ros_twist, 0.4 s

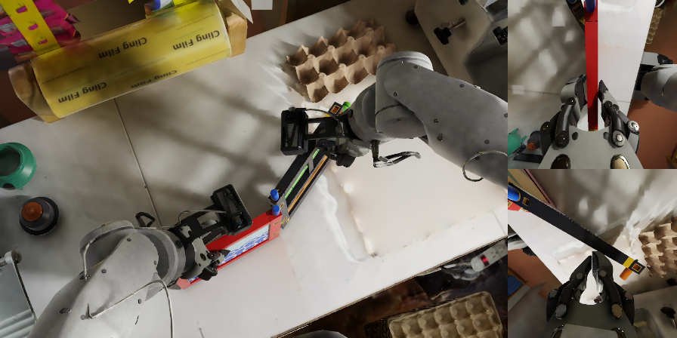R 446 -243 155, 13 27 -95, 91 -42 0, 0. L 367 -4 154, 7 -51 -86, -99 -11 -1, 19. Camera 200 2 1063, 28 -12 -95, -39 -92 0

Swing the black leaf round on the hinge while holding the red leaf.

right_twist: {linear: {x: 0.003, y: 0.014, z: 0.002}, angular: {x: 0.00, y: 0.00, z: 0.00}}
right_gripper: {position: 0.000}
left_twist: {linear: {x: -0.011, y: 0.003, z: 0.000}, angular: {x: 0.00, y: 0.00, z: -0.07}}
left_gripper: {position: 0.005}
